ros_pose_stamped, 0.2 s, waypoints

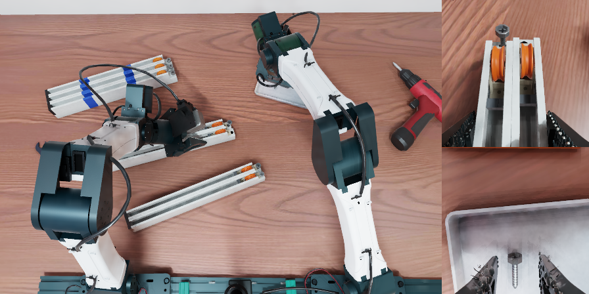R 536 -112 38, 35 -15 -92, -39 -92 0, 30. L 367 99 44, 20 -74 -64, -96 -26 0, 42. Camera 21 10 900, 34 4 -94, 1 -100 -4
right_pose: {position: {x: 0.5356, y: -0.1121, z: 0.0381}, orientation: {x: 0.961, y: -0.194, z: 0.192, w: 0.041}}
right_gripper: {position: 0.0297}
left_pose: {position: {x: 0.3668, y: 0.0988, z: 0.0439}, orientation: {x: 0.719, y: -0.549, z: 0.337, w: 0.260}}
left_gripper: {position: 0.0419}

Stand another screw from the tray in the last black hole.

right_pose: {position: {x: 0.5355, y: -0.1094, z: 0.0341}, orientation: {x: 0.960, y: -0.195, z: 0.198, w: 0.039}}
right_gripper: {position: 0.0300}
left_pose: {position: {x: 0.3668, y: 0.0989, z: 0.0439}, orientation: {x: 0.719, y: -0.549, z: 0.337, w: 0.260}}
left_gripper: {position: 0.0000}
